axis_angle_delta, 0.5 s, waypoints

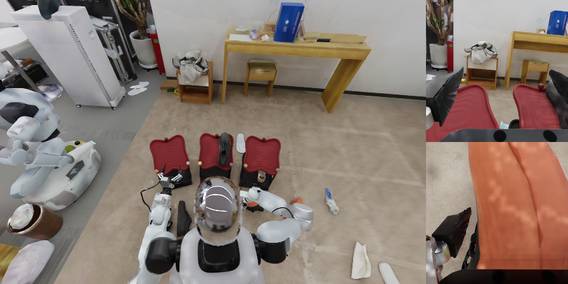R 421 -243 81, 18 21 -96, 97 -21 13, 78. L 500 235 597, 96 -18 19, -20 -98 7, 94. Camera -128 24 1557, 64 -4 -77, -7 -100 0

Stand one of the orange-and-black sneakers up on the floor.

right position: -2.6 -0.6 0.3; rotation: 0.49 0.48 -0.73 26.6; gripper: 3.9
